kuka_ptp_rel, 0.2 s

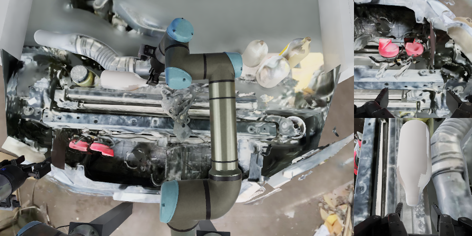R joints 96 -48 34 -71 -67 102, 716 8 623, -11 39 -92, 99 -8 -15, 47. L joints 71 -127 113 -103 -82 -16, 367 358 709, 47 -1 -88, 1 100 0, 88. Camera 357 -122 1530, 21 2 -98, 6 -100 0

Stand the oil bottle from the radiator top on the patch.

R: PTP_REL {A1 0.00, A2 0.19, A3 -0.40, A4 0.57, A5 0.25, A6 0.05}
R: GRIP(47.3)
L: GRIP(87.6)
